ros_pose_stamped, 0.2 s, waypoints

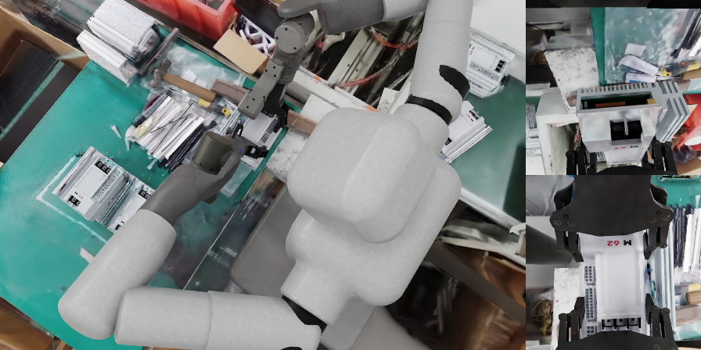R 284 -121 311, -2 48 -88, 100 3 0, 67. L 283 -59 312, 0 -45 -89, 100 3 -1, 67. Camera 71 205 1414, 13 -19 -97, -84 -55 0
right_pose: {position: {x: 0.2844, y: -0.1211, z: 0.3114}, orientation: {x: -0.673, y: -0.697, z: -0.172, w: 0.177}}
right_gripper: {position: 0.0670}
left_pose: {position: {x: 0.2830, y: -0.0590, z: 0.3120}, orientation: {x: 0.678, y: 0.698, z: -0.164, w: 0.162}}
left_gripper: {position: 0.0669}

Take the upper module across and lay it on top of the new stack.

right_gripper: {position: 0.0261}
left_pose: {position: {x: 0.2827, y: -0.0589, z: 0.3119}, orientation: {x: 0.678, y: 0.698, z: -0.164, w: 0.162}}
left_gripper: {position: 0.0263}
